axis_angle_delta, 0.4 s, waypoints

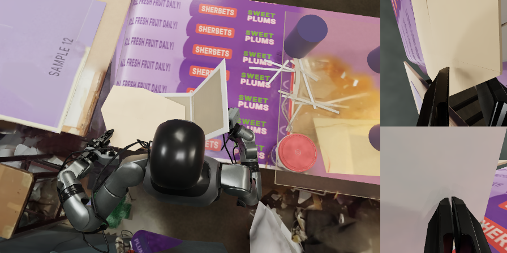R 225 -47 95, 45 87 17, 88 -42 -21, 0. L 108 281 27, 79 -33 -51, -47 20 -86, 21. Camera -5 -5 928, 19 0 -98, 12 -99 2

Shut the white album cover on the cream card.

right position: 0.0 0.0 0.0; rotation: 0.96 -0.16 0.21 0.3
left position: -4.6 1.9 2.4; rotation: 0.39 -0.65 -0.65 0.3; gripper: 2.2
